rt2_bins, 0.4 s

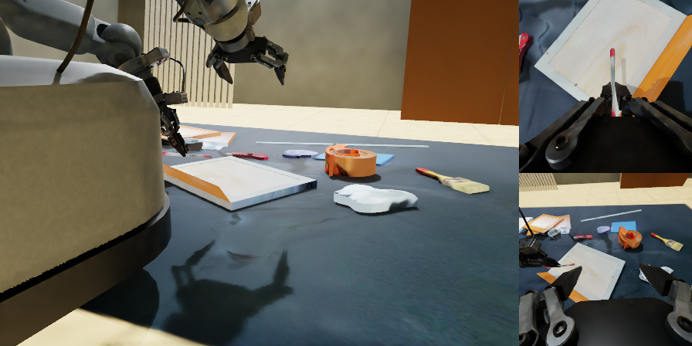R 298 -224 236, 80 9 -59, 11 -99 0, 101. L 379 20 64, 10 -49 -86, -98 -21 0, 8. Camera -383 -567 265, 86 43 -26, 44 -90 0

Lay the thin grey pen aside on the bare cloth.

0 128 128 128 128 128 128 0 147 164 128 128 128 166 255
